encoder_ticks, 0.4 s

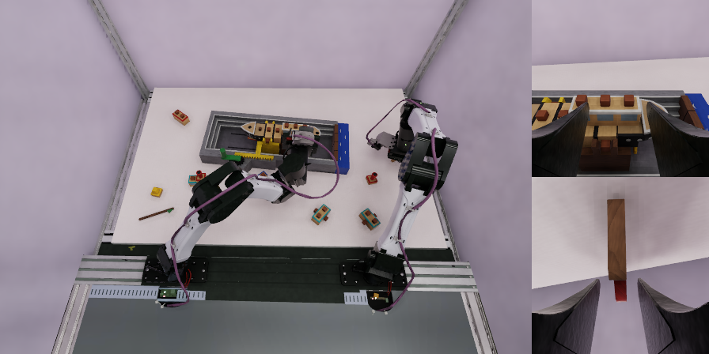R joints -17 133 109 -70 17 -80, 387 -507 36, -13 -25 -96, 90 -43 -1, 39. L joints -56 129 76 68 -49 10, 430 -85 165, 98 -9 17, -9 -100 0, 60. Camera -168 6 935, 48 2 -88, 2 -100 -2
1858,3561,3287,1257,2236,1134,39,1411,3519,2917,2824,1485,2167,60

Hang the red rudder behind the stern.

1855,3569,3272,1283,2240,1126,39,1411,3519,2917,2824,1485,2167,60
